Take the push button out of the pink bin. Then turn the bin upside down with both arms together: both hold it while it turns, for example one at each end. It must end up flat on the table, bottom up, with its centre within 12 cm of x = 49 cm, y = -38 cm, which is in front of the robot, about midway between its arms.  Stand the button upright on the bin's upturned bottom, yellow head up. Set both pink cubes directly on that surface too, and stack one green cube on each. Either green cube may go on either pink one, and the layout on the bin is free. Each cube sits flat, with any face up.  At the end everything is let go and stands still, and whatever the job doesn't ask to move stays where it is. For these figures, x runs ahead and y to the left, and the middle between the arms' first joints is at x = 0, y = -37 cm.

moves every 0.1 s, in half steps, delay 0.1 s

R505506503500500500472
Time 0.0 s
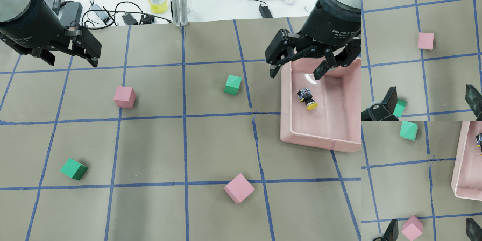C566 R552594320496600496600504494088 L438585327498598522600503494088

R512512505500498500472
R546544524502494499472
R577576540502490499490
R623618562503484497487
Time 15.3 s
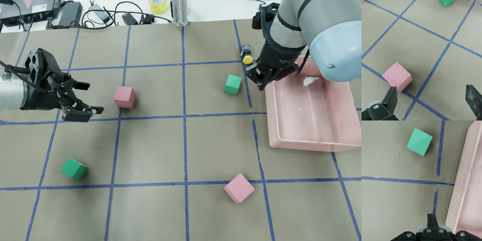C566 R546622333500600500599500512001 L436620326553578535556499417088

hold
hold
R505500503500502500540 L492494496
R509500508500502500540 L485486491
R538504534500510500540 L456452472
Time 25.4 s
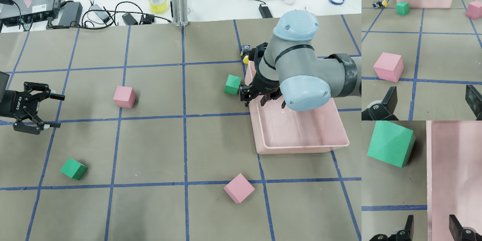C566 R552658338500600499600500503050 L407634323583556508510499400088

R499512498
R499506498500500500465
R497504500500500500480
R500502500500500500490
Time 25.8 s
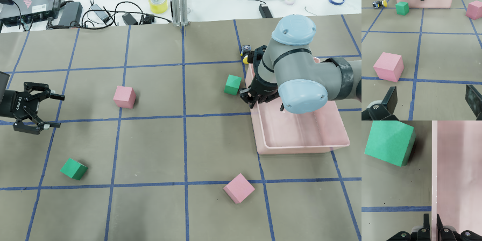C566 R552659338500600499600500503010 L407634323583556508510499400088

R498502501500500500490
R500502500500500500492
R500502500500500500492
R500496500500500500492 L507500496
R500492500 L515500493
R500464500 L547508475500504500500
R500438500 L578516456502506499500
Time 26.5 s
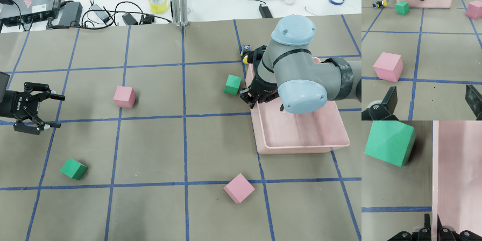C566 R552659338500600499600500503008 L407634323583556508510499400088

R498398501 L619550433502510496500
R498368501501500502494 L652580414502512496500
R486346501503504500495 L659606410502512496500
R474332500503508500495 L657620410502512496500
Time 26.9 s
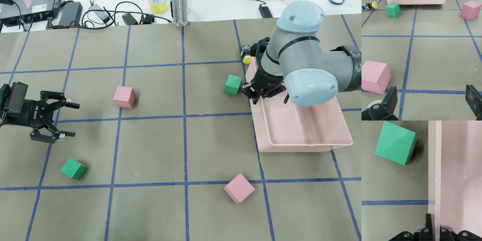C566 R552650338500600499600500503005 L420639316584555505506500400088

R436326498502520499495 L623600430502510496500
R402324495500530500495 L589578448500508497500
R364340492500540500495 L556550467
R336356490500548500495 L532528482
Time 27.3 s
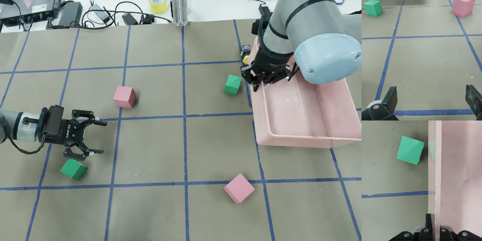C566 R545630338500600499600500496005 L435651307584553502502500400088

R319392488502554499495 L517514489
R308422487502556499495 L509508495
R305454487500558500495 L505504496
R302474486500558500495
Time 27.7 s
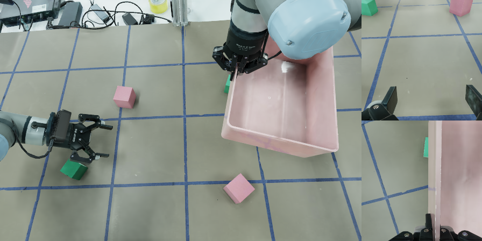C566 R524616337500600499597500475005 L438654306585553501501500400088

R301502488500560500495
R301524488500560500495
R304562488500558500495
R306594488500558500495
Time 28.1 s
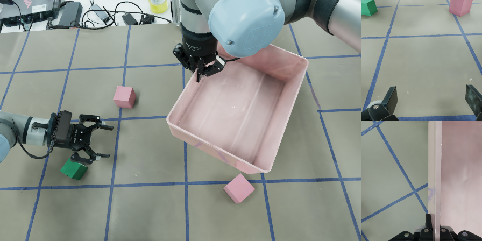C566 R500616336500600499588500452005 L438654305585553501501500400088

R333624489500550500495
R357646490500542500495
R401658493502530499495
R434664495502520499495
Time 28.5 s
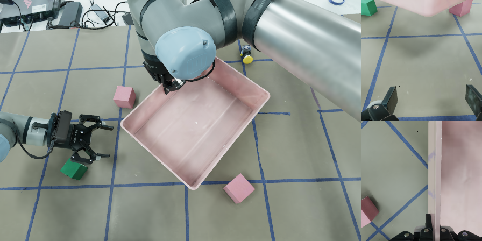C566 R480629335500600499575499434005 L438654305585553501501500400088

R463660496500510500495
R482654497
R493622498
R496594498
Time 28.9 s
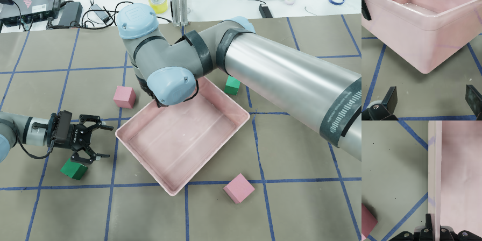C566 R474649334500600499571499430005 L438654305585553501501500400088

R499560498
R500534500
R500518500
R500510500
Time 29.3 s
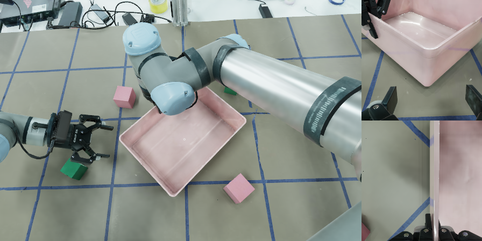C566 R473658334500600499571500430006 L438654305585553501501500400088

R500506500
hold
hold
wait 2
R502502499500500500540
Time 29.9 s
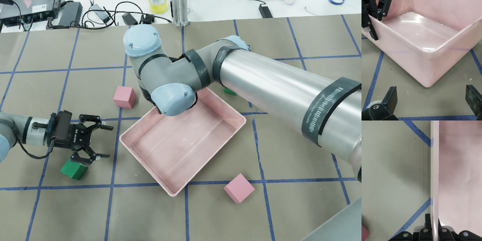C566 R473658334500600499571500430006 L438654305585553501501500400088

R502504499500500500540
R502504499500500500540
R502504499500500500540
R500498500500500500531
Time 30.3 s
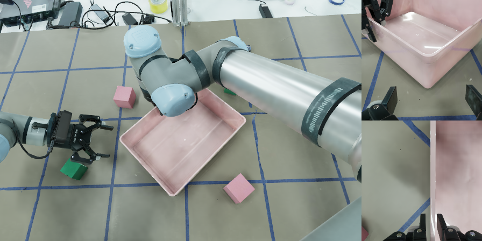C566 R473659334500600499571500430026 L438654305585553501501500400088

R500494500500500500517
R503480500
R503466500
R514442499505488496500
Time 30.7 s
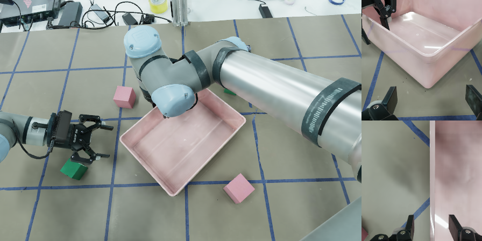C566 R473659334500600499571499430050 L438654305585553501501500400088

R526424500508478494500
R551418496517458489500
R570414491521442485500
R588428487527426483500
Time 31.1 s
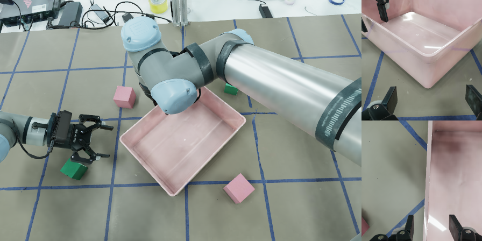C566 R476651334502600502577500436050 L438654305585553501501500400088

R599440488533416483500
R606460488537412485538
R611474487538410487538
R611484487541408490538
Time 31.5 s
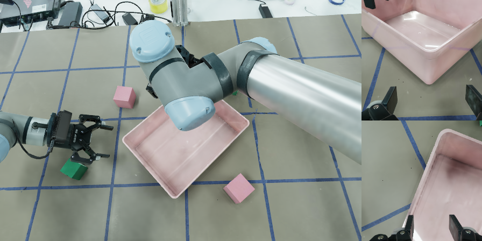C566 R487644332505599516594501465050 L438654305585553501501500400088

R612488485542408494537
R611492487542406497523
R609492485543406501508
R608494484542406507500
